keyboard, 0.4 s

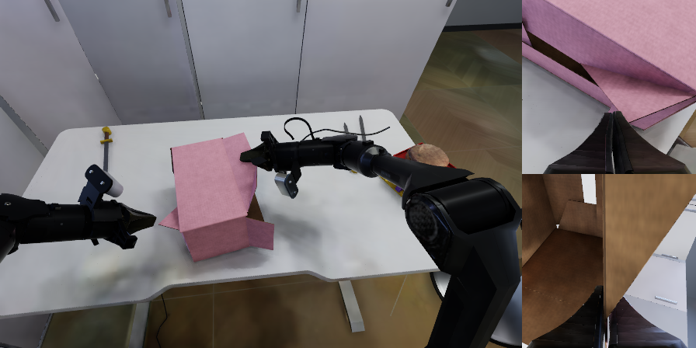R -34 450 437, -94 29 20, -31 -95 -10, 3. L -227 466 281, 54 71 45, 73 -14 -67, 0. Camera 607, 0 76 65, 100 0 0

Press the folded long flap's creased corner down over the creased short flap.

R> x3 L> d30 f9 w10 i5 e2 j4
